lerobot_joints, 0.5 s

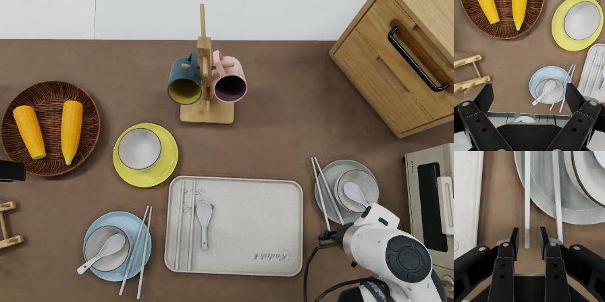R joints 23 -18 -12 -156 -10 138 11, 379 -295 53, 0 -1 -100, 19 -98 1, 29. L joints 1 -7 -3 -99 -1 91 -3, 512 389 367, 0 0 -100, 5 -100 0, 88. Camera 473 10 904, 15 -2 -99, -1 -100 2
{"right_j1.pos": 22.9, "right_j2.pos": -17.7, "right_j3.pos": -11.8, "right_j4.pos": -156.2, "right_j5.pos": -9.8, "right_j6.pos": 138.1, "right_j7.pos": 10.7, "right_grip.pos": 33, "left_j1.pos": 0.7, "left_j2.pos": -7.2, "left_j3.pos": -2.7, "left_j4.pos": -98.9, "left_j5.pos": -1.2, "left_j6.pos": 91.2, "left_j7.pos": -2.7, "left_grip.pos": 100}

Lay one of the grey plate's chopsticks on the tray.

{"right_j1.pos": 22.7, "right_j2.pos": -17.7, "right_j3.pos": -11.5, "right_j4.pos": -156.3, "right_j5.pos": -9.2, "right_j6.pos": 138.3, "right_j7.pos": 10.6, "right_grip.pos": 33, "left_j1.pos": 0.7, "left_j2.pos": -7.2, "left_j3.pos": -2.7, "left_j4.pos": -98.9, "left_j5.pos": -1.2, "left_j6.pos": 91.2, "left_j7.pos": -2.7, "left_grip.pos": 100}
